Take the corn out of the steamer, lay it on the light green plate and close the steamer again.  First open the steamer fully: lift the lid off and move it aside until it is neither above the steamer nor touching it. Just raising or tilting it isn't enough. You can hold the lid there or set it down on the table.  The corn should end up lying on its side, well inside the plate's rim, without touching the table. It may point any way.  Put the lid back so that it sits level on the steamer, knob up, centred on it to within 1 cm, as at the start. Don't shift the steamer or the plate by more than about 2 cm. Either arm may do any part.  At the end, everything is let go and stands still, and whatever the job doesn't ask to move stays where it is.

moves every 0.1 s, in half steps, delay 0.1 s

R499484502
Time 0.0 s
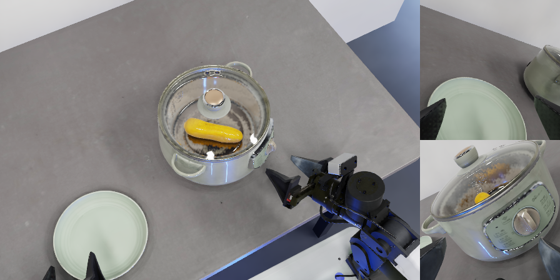C561 R536718357427523564565552555089 L440717309494522597588455516088

R496468503
R493436505503498495500
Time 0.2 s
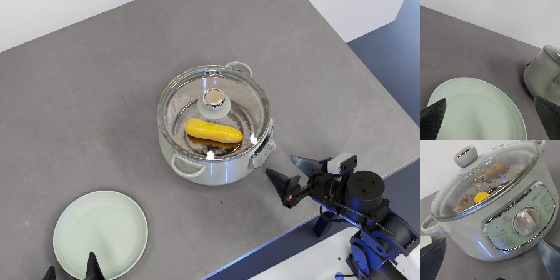C561 R536717357427524564565553555089 L440717309494522597588455516088

R490416511504498493500
R479400525507496481500
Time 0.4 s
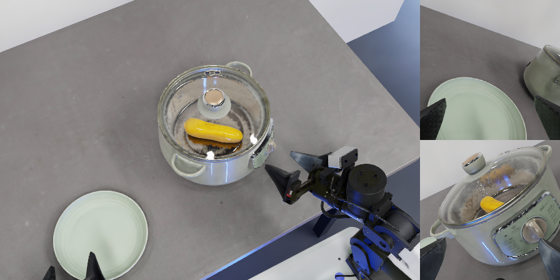C561 R535710357426525563565552556089 L440717309494522597588455516088

R467402535506492470500
R452424548510488458500
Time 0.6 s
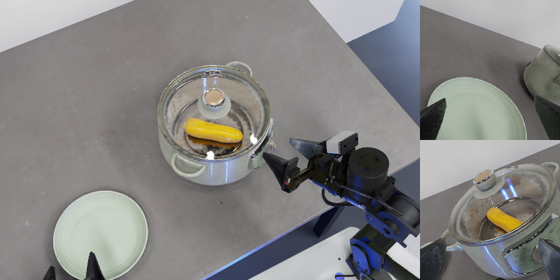C561 R533703358426527562566549557089 L440717309494522597588455516088

R444452555511486450500
R442488558511484445500
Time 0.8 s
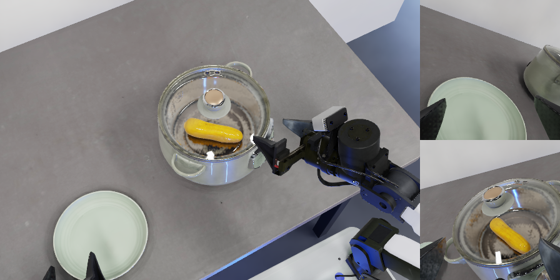C561 R527693364428537559569537562089 L440717309494522597588455516088

R442504558513484446500
R450516551511486452500
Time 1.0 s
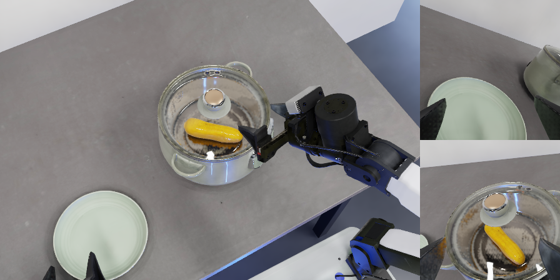C561 R521692369432547556571523567089 L440717309494522597588455516088

R458518544510488458500
R473514531508492470500
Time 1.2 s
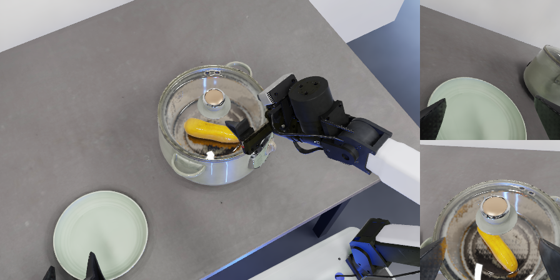C561 R516694374436555554570511571089 L440717309494522597588455516088

R482512522506494479500
R491506513504498488500
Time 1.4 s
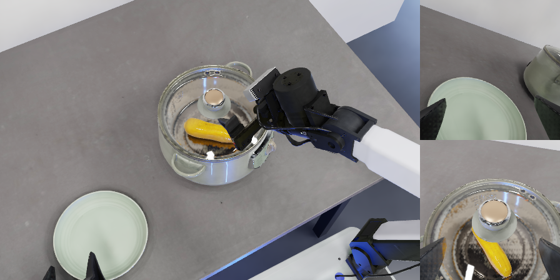C561 R513695376440559553569504573089 L440717309494522597588455516088

R498502508
hold
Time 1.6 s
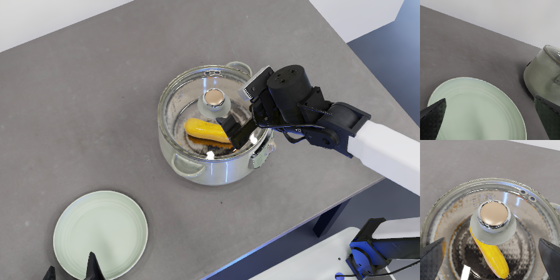C561 R512696377441561553568502573089 L440717309494522597588455516088

hold
hold
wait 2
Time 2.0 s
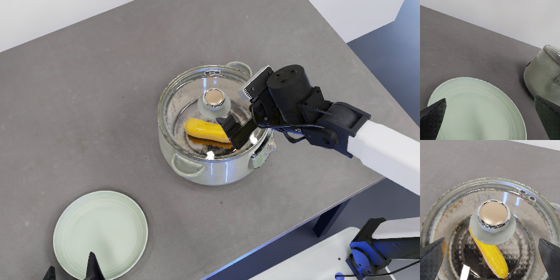C561 R512696377441561553568501573089 L440717309494522597588455516088

hold
hold
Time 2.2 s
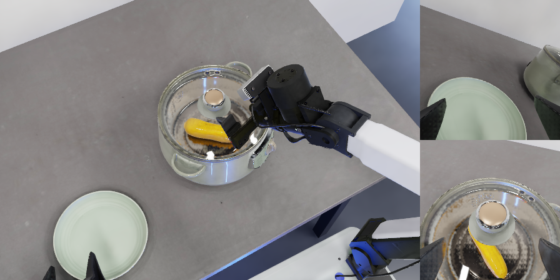C561 R513696378442561554568501573089 L440717309494522597588455516088

hold
R488510510
R479520521
R466528532
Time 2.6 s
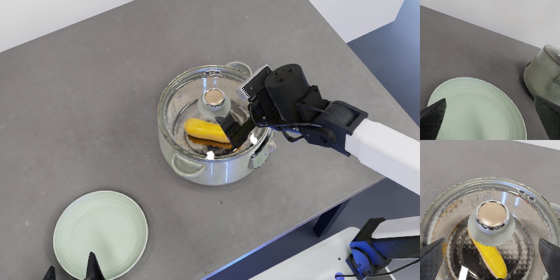C561 R512697379442562553568501573089 L440717309494522597588455516088

R460530540
R464526536
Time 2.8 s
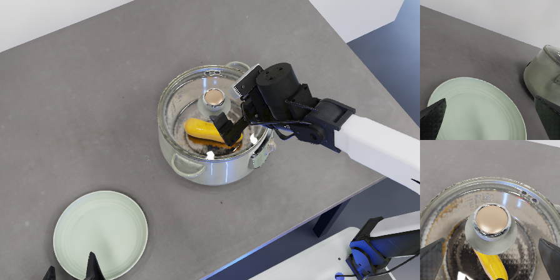C561 R509701382443562553568501573089 L440717309494522597588455516088

R471516528
R475510519
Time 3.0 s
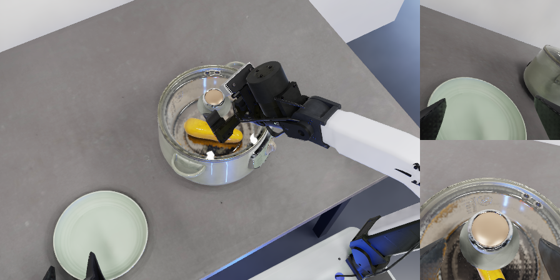C561 R506704385443562554569500573089 L440717309494522597588455516088

R478510518
R486506511501500503460
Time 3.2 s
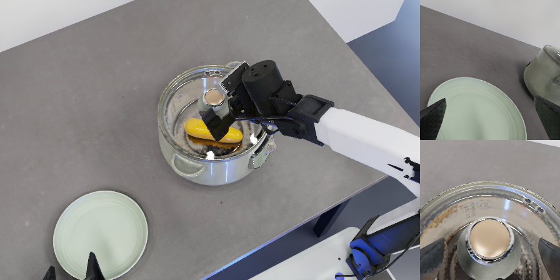C561 R504705387443562554569500573089 L440717309494522597588455516088

R491500505501500503460
R496496500501498503460
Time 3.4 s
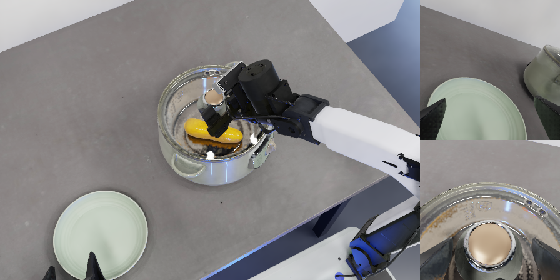C561 R503706388443562554569500573066 L440717309494522597588455516088

R496498500501498503460
R497498501502500501460
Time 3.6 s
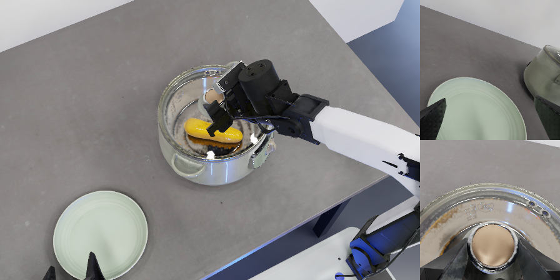C561 R503706387442562553568501573046 L440717309494522597588455516088

R497498501502500501460
R499498502502500501460
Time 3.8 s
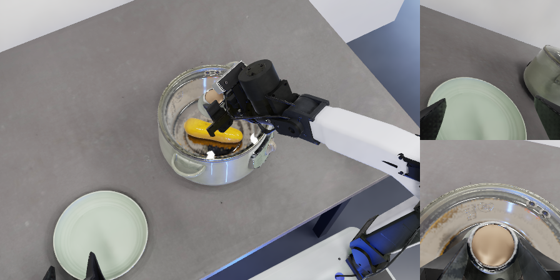C561 R503706387442562553568501573046 L440717309494522597588455516088

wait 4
R493480505505500507490
R490462511510500512490
R488428510512500512490 L510496512499506506500
R488394510512500512490 L517492524497510510500
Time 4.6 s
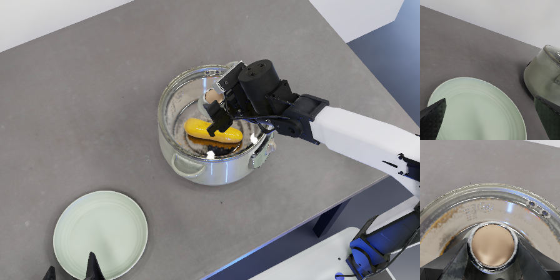C561 R503706387442562553568501573046 L440717309495523597588455515088

R502376514512504512490 L529482546496518521500
R516378517512506512490 L537470561499524529500
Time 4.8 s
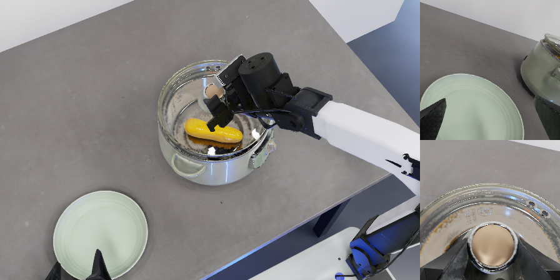C561 R503699388442561554568500573046 L443718312499526597590458512088

R556420521507514508490 L549458578499534538500
R588452526504518506490 L557456588499538542500
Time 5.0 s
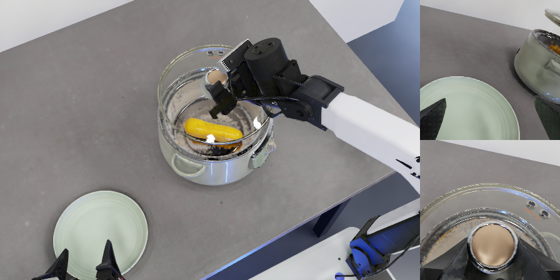C561 R506691390443559557570500571046 L447716318506529596594466504088

R609470532504524506490 L561458593498542544500
R614476532504524506490 L564464592496542545500
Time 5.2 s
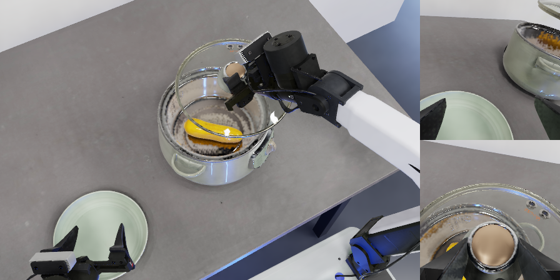C561 R516689392448560560576500565046 L452712326514532594597478493088

R615476530505522507490 L565470590494544544500
R612476531506522505490 L568478587491544545500
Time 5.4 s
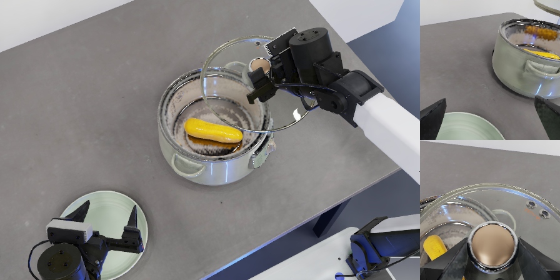C561 R528690395454562564582501557046 L458708335522535591598491480088

R614476532506522505490 L567488585489544546500
R614476532506520505490 L567492585489544546500
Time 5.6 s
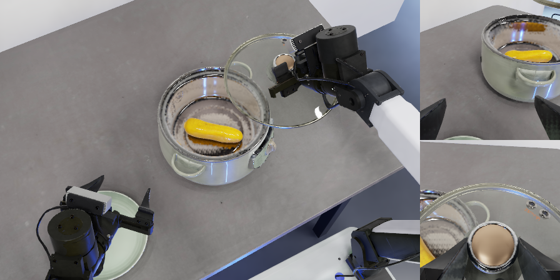C561 R540690398461563567587501550046 L465705344528541587594504467088

R614476532509520504490 L566498584487544545500
R609476532509518504490 L565502581485546544500
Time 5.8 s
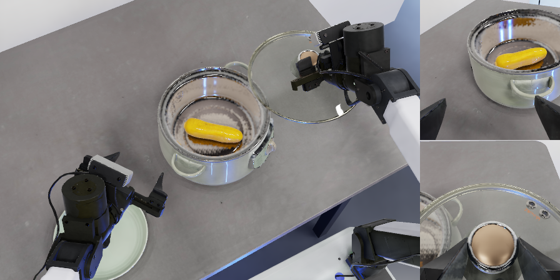C561 R553691401467564570591501541046 L471703352533548581588515455088

R597476530510516503490 L564506578486546542500
R584474528510514503490 L565514577486544542500
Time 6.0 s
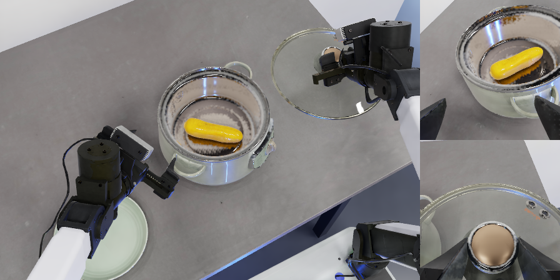C561 R564692403474564572594501533046 L477702361537555575578525443088

R556470523510506503490 L557522566486540538500
R534466521512502504490 L547526554488534534500
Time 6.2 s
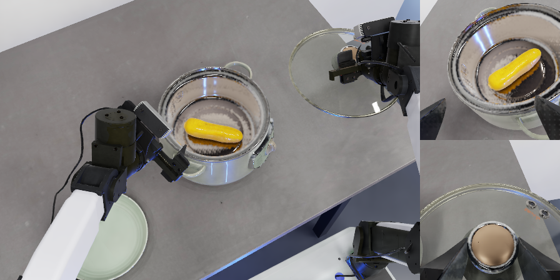C561 R573693405479565573596501527046 L483701369539562568567532433088

R508464515513496504490 L531526537489524526500
R494466513513494504490 L523524525491518518500
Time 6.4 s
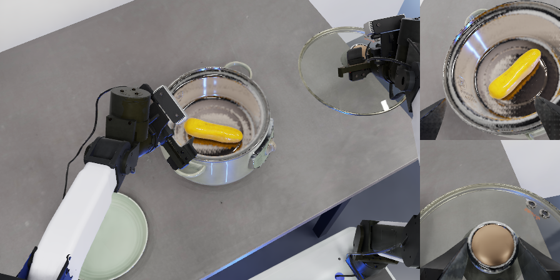C561 R577693406481566573597501525046 L487702374540567563557536426088

R488464510513494504490 L510522512493510510500
R488464510513494504490 L503518504495504506500
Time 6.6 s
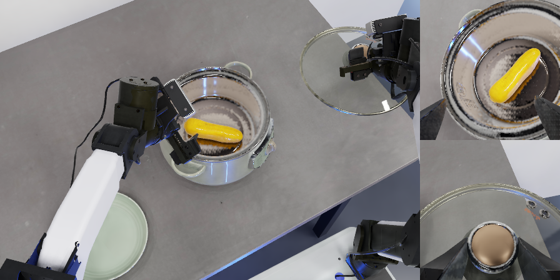C561 R577693406480565573597502525046 L489703376539570560551537423088

R488466510512494504490 L500516500
R488466510512494504490 L501514503
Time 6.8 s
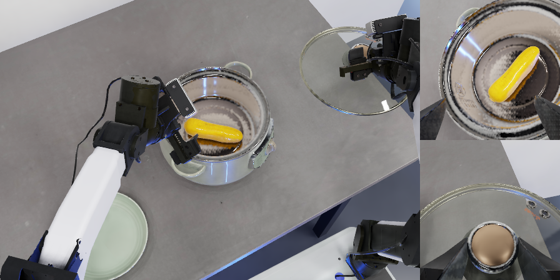C561 R577693406480565573597502525046 L489703376539571559550538422088

R490466511513494502490 L502514501
R490466511514496503490 L502514501
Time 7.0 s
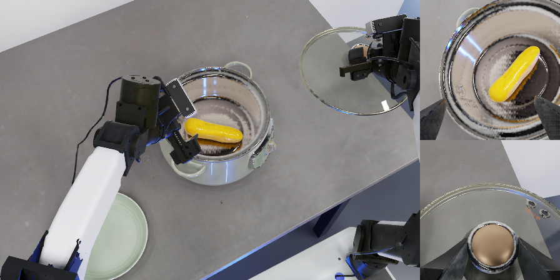C561 R577693406480566573597502525046 L489703376539571559550538422088

R490466511513496504490 L501514503
R489464513513496504490 L499514502
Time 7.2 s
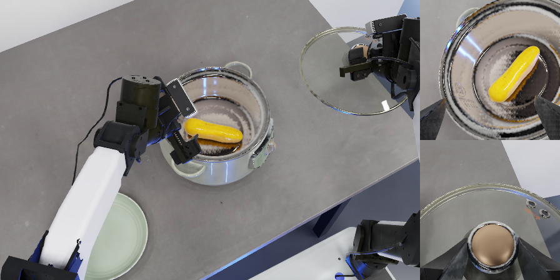C561 R577693405480566573597502526046 L489703376539571559550538422088

R489464513514494503490 L499514502
R490466511514496503490 L501516503
R490464511514496503490 L499516502
R489464513514496503490 L499516502
R490466511514496503490 L499514502
R490466511514496503490 L501516503
R492464512514496503490 L501516503
R492466512514496503490 L499516502
R492466512514496503490 L499514502
R492466512514496503490 L499514502
R492466512513496504490 L501516503
R492466512513496504490 L501516503
R491470509512496504490 L499514502
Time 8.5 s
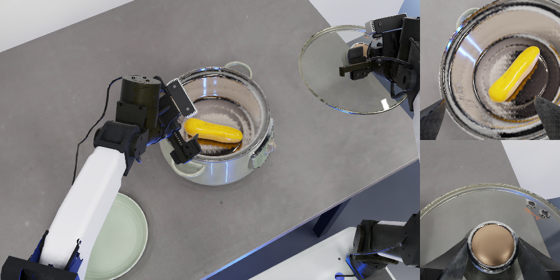C561 R577692406479565573597501526046 L489703376539571559550538422088

R492474507510496503490 L499514502
R492474507510496503490 L502514501
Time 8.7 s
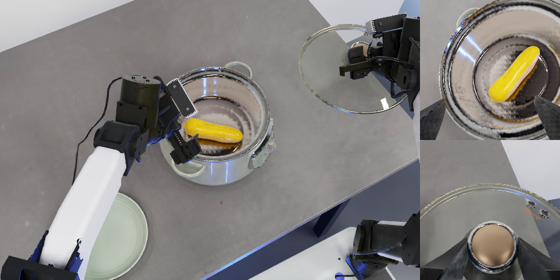C561 R577692406479564574596502526046 L489703376539571559550538422088

R492472507510496503490 L501516503
R494474508510498503490 L499514502
R494474508510498503490 L505530512492498503500
R494474508510498503490 L511546523487496505500
R494474508510498503490 L519572538479494507500
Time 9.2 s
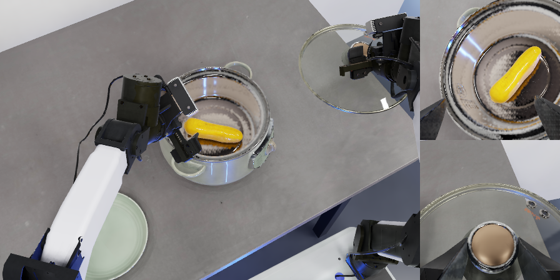C561 R577692406479564574596502526046 L489704378538572559550538422088

R494474508510498503490 L523588547473492509500
R493478505508496502490 L525602548471490510500
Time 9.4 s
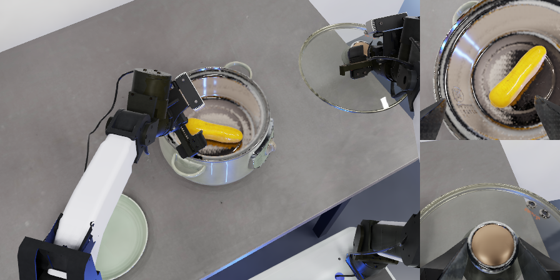C561 R576691406479563574597501526046 L492710382535575555550535421088

R494486504 L524606546468488511500
R497494501 L519602529464490514500
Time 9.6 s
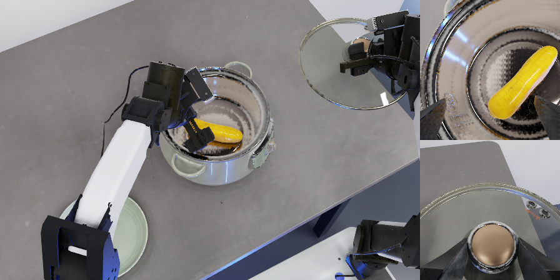C561 R576689407478561576596501527046 L494717388531580550551530420088

L512600512462492514500
L504586488462496513500
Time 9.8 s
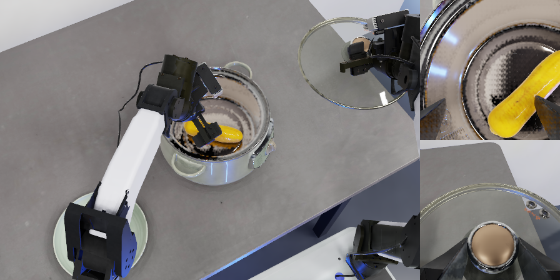C561 R576689407478561576596502527046 L496723392528584546552527419088

L497578474466498510500
L496588462471500510500
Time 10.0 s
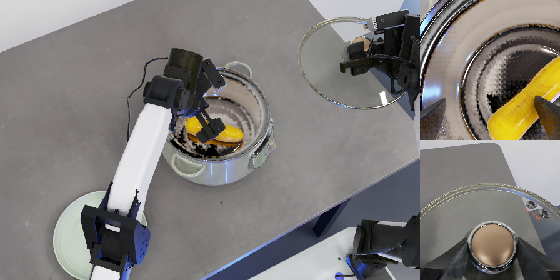C561 R576689407477561576596502527046 L497726394526587542554523419088

L496592462473500509500
L495590464475500510460
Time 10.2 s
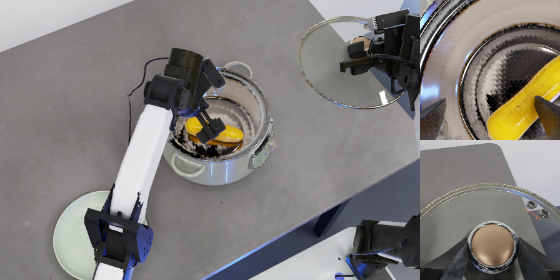C561 R576688407477561576596502528046 L497726394526588541554522419088

L495586466475500510460
L488582474480500513460
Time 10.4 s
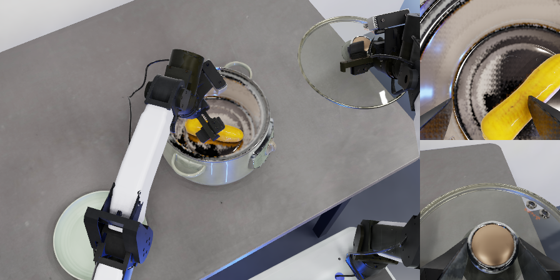C561 R576688407477561576596502528046 L499727392527588538554519418065

L479578483483498512460
L472578484484496514460
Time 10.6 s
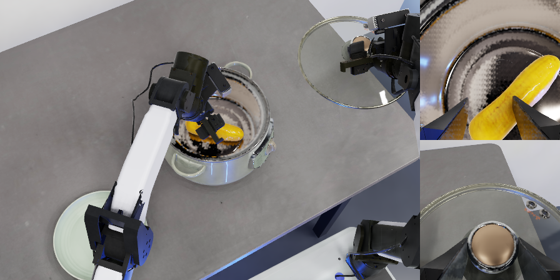C561 R576688407477561576596502528046 L501727391529588537552518417036

L464576487482494518472
L457572483481492520491
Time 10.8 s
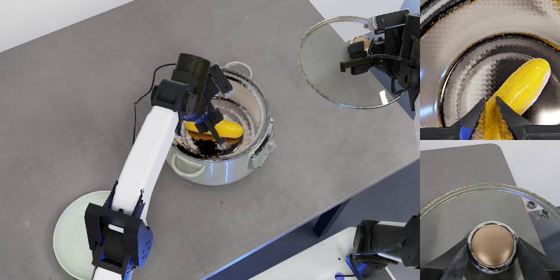C561 R576688407477561576596502528046 L502729392530588538552518417005

L465566476479496514500
L469562473479496514500
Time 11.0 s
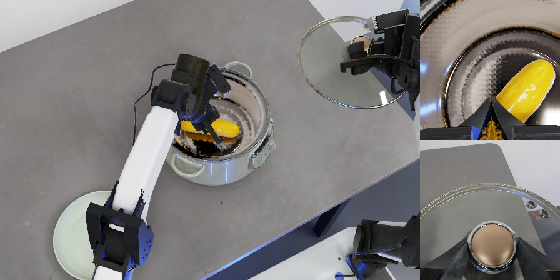C561 R576688407477561576596502528046 L501730392528588538553519417000

L472562475480496513500
L472546480486496511500
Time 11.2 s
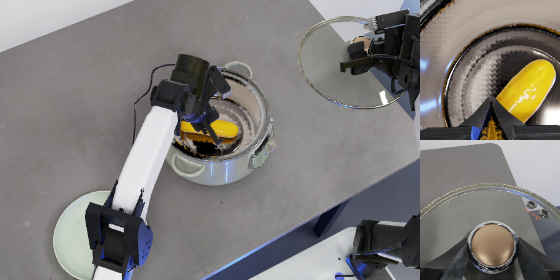C561 R576688407477561576596502528046 L501730392527588538553519417000

L472530484491498509500
L474498494501498503500
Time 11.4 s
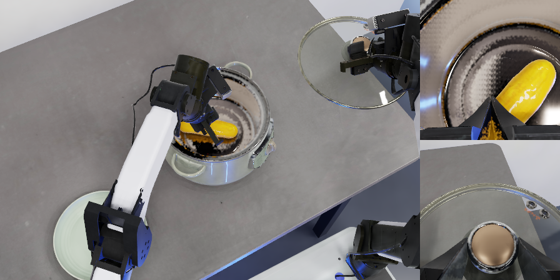C561 R576688407477561576596502528046 L500730392527588538553520418000

L479468507513498497500
L487434522526498493500
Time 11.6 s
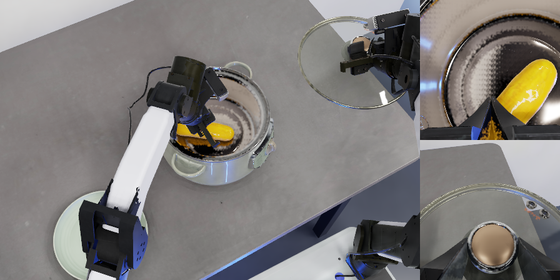C561 R576688407477561576596502528046 L497729390525589539553521418000

L496406536537500489500
L498410535535500488500
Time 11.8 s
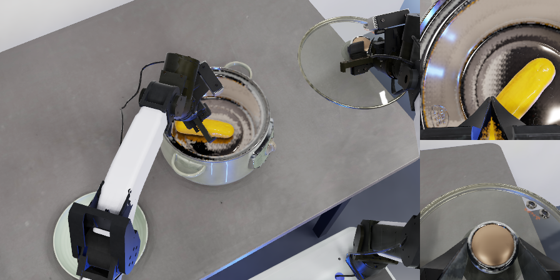C561 R576688407477561576596502528046 L496721392527584547555527421000

L497422532530500488500
L497448523522502491500
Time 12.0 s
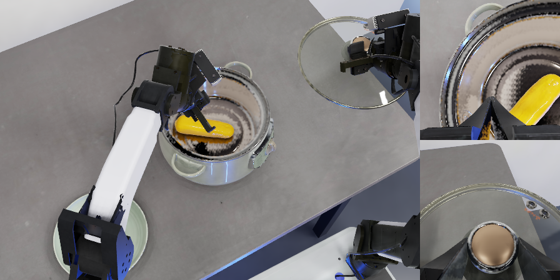C561 R576688407477561576596502528046 L496711396530576557556534425000

L500464518515502492500
L502490510506502496500
